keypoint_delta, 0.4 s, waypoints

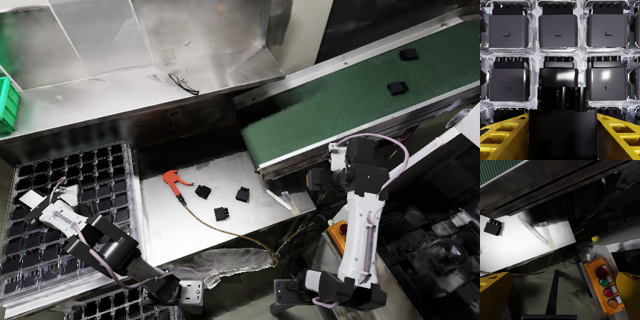R 295 667 393, 1 87 50, 100 -2 2, 94. L -541 857 352, -13 90 42, 94 -2 33, 49. Camera 983, 2 82 57, 100 -2 0

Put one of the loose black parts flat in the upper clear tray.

R500500500 L492512501457496493537494521
